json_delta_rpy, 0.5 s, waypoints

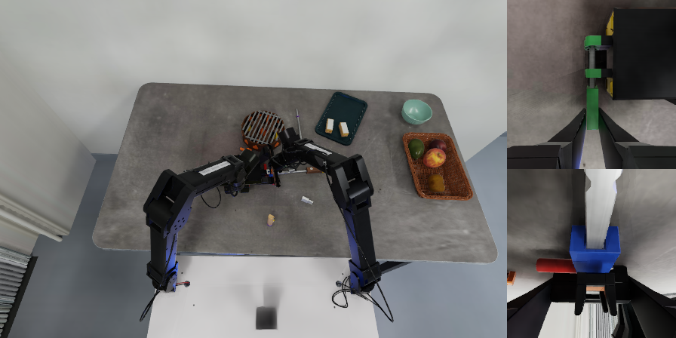R 393 16 23, -7 71 -70, -99 -13 -3, 77. L 324 93 23, 21 1 -98, 8 -100 1, 11. Camera -126 47 979, 49 -1 -87, 1 -100 2

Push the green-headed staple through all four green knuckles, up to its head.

{"right": {"position": {"x": -3.5, "y": 0.0, "z": 1.2}, "rotation": {"roll": 0.5, "pitch": 1.5, "yaw": 0.6}, "grip": 0.85}, "left": {"position": {"x": 5.9, "y": 0.3, "z": -2.3}, "rotation": {"roll": -0.8, "pitch": 1.1, "yaw": -0.5}, "grip": 0.00}}
